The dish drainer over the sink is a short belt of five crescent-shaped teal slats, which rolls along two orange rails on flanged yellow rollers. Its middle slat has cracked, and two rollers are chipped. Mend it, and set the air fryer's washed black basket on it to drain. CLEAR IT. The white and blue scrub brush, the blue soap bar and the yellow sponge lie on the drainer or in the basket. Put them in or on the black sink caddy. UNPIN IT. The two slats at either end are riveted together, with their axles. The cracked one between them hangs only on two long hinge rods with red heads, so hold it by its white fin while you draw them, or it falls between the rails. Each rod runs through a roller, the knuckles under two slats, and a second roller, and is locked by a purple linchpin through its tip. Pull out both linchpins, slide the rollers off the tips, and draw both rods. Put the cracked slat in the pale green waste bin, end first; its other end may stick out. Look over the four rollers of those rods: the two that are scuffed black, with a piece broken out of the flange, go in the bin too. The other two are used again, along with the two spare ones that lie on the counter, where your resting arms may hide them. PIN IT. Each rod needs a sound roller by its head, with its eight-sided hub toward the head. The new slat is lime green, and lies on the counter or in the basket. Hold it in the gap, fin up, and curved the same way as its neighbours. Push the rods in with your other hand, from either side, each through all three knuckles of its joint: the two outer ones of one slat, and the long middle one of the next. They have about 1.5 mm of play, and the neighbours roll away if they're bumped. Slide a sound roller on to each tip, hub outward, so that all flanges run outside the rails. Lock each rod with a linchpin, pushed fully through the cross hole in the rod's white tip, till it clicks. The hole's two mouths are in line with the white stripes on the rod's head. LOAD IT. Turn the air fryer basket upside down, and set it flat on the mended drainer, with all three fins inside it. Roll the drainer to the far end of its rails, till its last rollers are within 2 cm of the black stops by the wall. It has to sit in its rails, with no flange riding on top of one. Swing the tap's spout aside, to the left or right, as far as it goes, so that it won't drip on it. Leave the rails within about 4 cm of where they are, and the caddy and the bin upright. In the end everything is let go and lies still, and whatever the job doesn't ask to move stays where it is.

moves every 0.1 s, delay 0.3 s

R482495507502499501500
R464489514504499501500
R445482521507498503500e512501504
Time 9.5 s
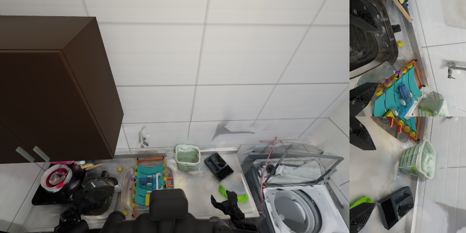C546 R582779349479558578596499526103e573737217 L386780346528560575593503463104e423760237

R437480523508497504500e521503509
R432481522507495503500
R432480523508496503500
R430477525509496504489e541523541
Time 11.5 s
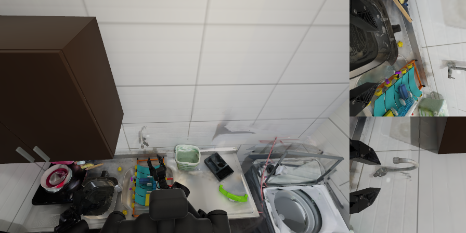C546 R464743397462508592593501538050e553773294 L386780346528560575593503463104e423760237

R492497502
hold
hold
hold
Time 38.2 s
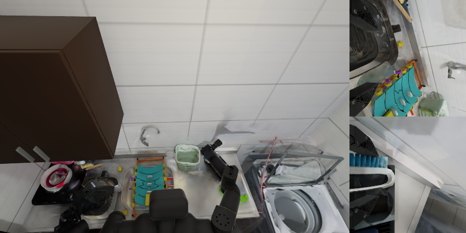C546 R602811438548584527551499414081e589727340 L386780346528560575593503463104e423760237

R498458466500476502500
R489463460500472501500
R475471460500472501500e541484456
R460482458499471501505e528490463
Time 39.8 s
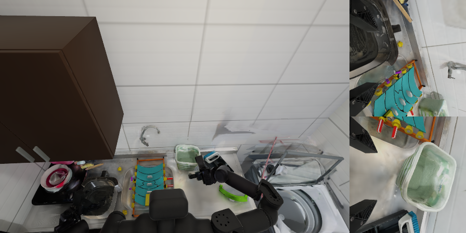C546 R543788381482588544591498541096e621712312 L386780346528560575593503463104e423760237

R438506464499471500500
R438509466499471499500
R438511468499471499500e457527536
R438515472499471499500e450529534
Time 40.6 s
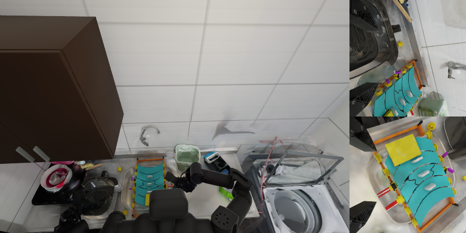C546 R494798355460590514531499595099e595727336 L386780346528560575593503463104e423760237

R461512482500481499500
R479506492500490499500
R493501497
hold
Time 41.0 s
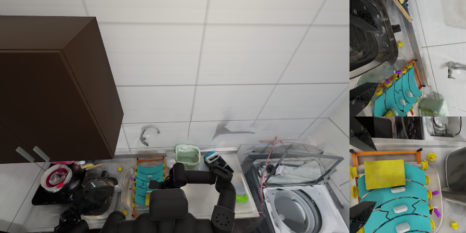C546 R473804346459591499498500600099e577729345 L386780346528560575593503463104e423760237

hold
hold
R497512501
R494524501
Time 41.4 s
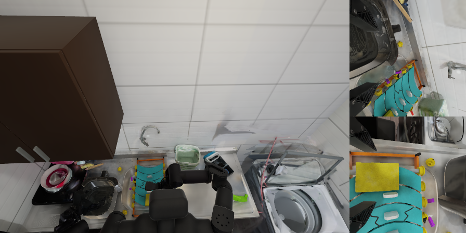C546 R472805345459591498496500600099e573729346 L386780346528560575593503463104e423760237

R495528498
R496525496
R497521498
R498520497
R499512498500500500460
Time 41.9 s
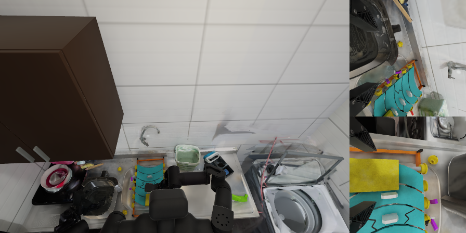C546 R470814347459591499496500600099e571731346 L386780346528560575593503463104e423760237

R499505497500500500460
R498500499500500501460
R499500499500500501460
R500502499500500500460
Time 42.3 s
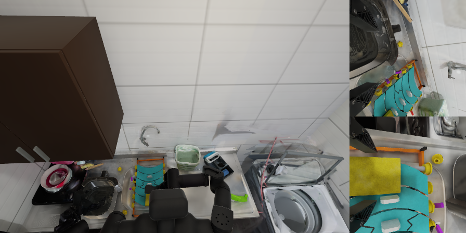C546 R469819346459591498496500600079e570733345 L386780346528560575593503463104e423760237

R500502499500500500460
R501501499500500500460
hold
hold
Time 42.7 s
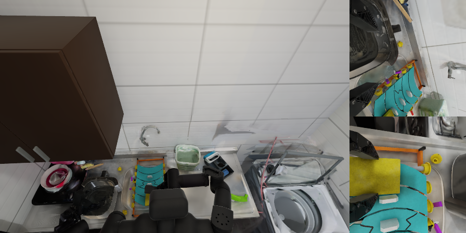C546 R469819346459591499496500600069e570733345 L386780346528560575593503463104e423760237

hold
hold
hold
hold
R502485499
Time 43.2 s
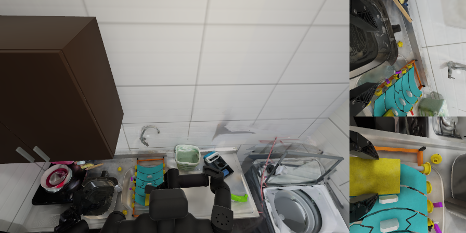C546 R469819346459591499496500600069e571733345 L386780346528560575593503463104e423760237

R503470498500501500490
R504469500501504501490
R507478500501507501490
R525483491500516500490
R539480486500524501490
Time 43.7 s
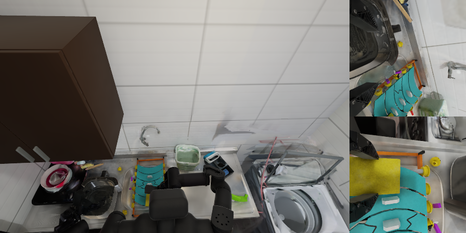C546 R471811345459591500498500600069e573734344 L386780346528560575593503463104e423760237

R549485494499527502490
R553490507499528501490
R557493518500529500490
R557495521500529501490
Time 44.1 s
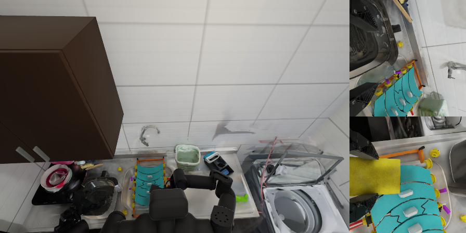C546 R485805341461591511527500596069e585738336 L386780346528560575593503463104e423760237

R559496524500529500490
R560497526500528500490
R560497529501528500490
R561498530501528500490e531481463
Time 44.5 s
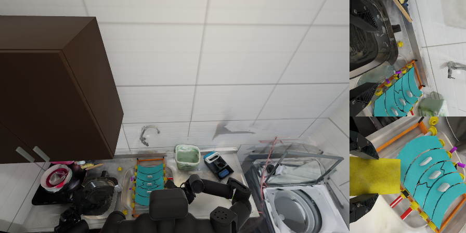C546 R508803349469591526564500577069e605735321 L386780346528560575593503463104e423760237

R560498530500528500490e525482467
R561499530500529500490
R562499532500529500490
R562499532500529499490
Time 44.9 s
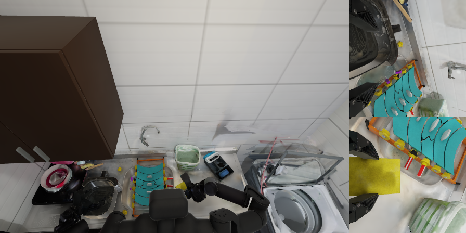C546 R532803360481591536589500546069e618727308 L386780346528560575593503463104e423760237

R561499534501529499490
R560499534501528500490
R559500535501528499490
R558499537501529499490e499506499
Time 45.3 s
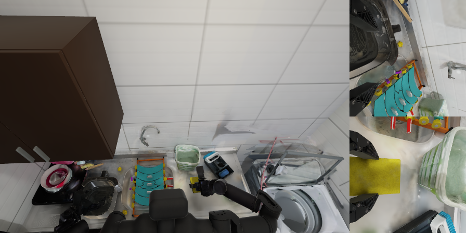C546 R554803371495591540599500511069e624721300 L386780346528560575593503463104e423760237

R554500537501529500490e495513503
R552502538501529501490
R549503541501528501490
R546502545501529500490
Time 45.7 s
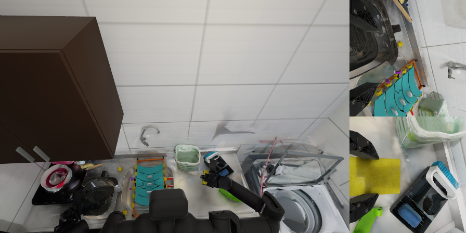C546 R578804384513591539595499470069e624720299 L386780346528560575593503463104e423760237

R540503550501529500490
R534505553502528501490
R527503546502523501490
R522502538502519501490
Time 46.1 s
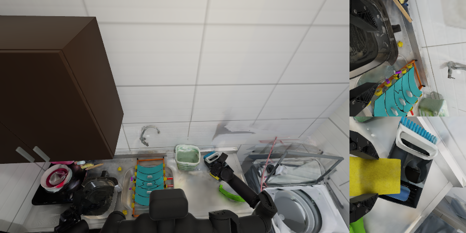C546 R600807400530591528572498430069e617729307 L386780346528560575593503463104e423760237

R512499523502511501490
R503497510501504501490
R500496503
R499497502
